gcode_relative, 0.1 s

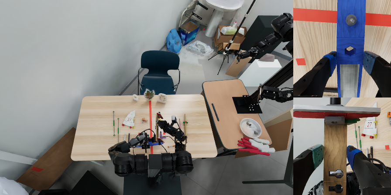R 291 -54 286, 64 69 -34, -6 -39 -92, 32. L 193 28 57, 0 -12 -99, -100 -5 0, 37. Camera -97 46 1329, 49 -3 -87, -4 -100 1

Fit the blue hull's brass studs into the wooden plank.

T1 G91 G1 X0.0 Y0.0 Z0.0 A0.0 B0.0 C0.0 S0.0
T2 G91 G1 X2.5 Y6.5 Z13.2 A-2.5 B-0.6 C0.9 S0.0
